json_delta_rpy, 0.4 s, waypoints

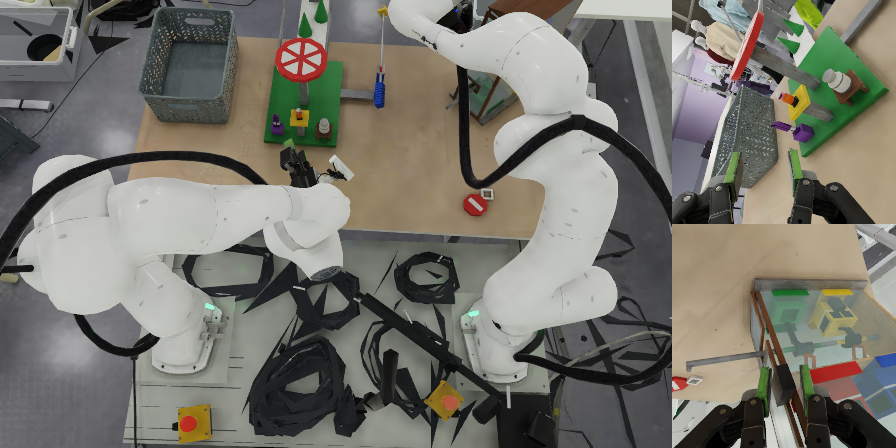R 637 -281 195, -5 -51 -86, 78 -56 29, 25. L 353 127 153, 95 26 -19, -4 -50 -87, 42. Camera -239 24 1178, 37 0 -93, 3 -100 1

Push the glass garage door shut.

{"right": {"position": {"x": 5.0, "y": -4.8, "z": -1.7}, "rotation": {"roll": 0.6, "pitch": 0.1, "yaw": -1.7}, "grip": 0.30}, "left": {"position": {"x": 0.0, "y": -0.1, "z": 0.0}, "rotation": {"roll": -0.1, "pitch": 0.0, "yaw": -0.1}}}
